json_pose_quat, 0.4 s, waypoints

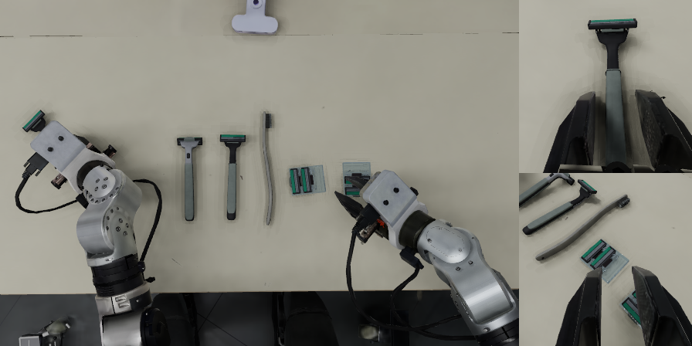R 280 -151 83, 55 64 -54, 75 -66 -2, 22. L 362 266 14, 54 60 -59, 74 -68 -1, 30. Camera 159 -31 852, 19 0 -98, -2 -100 0
{"right": {"position": [0.280, -0.151, 0.083], "rotation": [0.204, -0.802, -0.358, -0.432], "gripper": 0.022}, "left": {"position": [0.362, 0.266, 0.014], "rotation": [0.186, -0.818, -0.357, -0.411], "gripper": 0.030}}

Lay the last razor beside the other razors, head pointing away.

{"right": {"rotation": [0.204, -0.802, -0.357, -0.432], "gripper": 0.023}, "left": {"position": [0.361, 0.266, 0.012], "rotation": [0.187, -0.818, -0.357, -0.411], "gripper": 0.027}}
